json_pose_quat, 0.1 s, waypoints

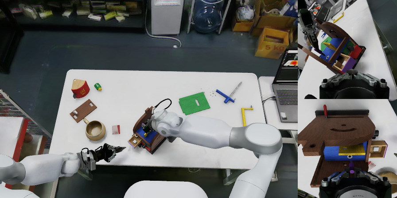R 518 51 145, 32 39 -86, -76 65 1, 11. L 415 146 85, 42 -75 -50, -79 -3 -62, 0. Camera 48 -13 1338, 46 3 -89, 3 -100 -2
{"right": {"position": [0.518, 0.051, 0.145], "rotation": [0.234, -0.405, 0.877, 0.113], "gripper": 0.011}, "left": {"position": [0.415, 0.146, 0.085], "rotation": [0.067, 0.519, -0.694, 0.494], "gripper": 0.000}}

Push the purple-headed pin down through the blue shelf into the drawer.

{"right": {"position": [0.523, 0.049, 0.144], "rotation": [0.234, -0.405, 0.877, 0.111], "gripper": 0.000}, "left": {"position": [0.412, 0.147, 0.082], "rotation": [0.067, 0.519, -0.696, 0.493]}}
